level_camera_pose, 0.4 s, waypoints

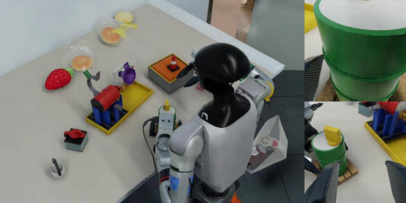R 110 933 1013, -82 30 -49, -51 2 86, 46. L 54 1036 909, 13 22 97, 99 -2 -13, 82. Camera 1089, 0 72 70, 100 0 0
R528733503418530451449502586046 L514759477513522597599498487082

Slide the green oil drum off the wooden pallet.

L514760478512522597599499488082
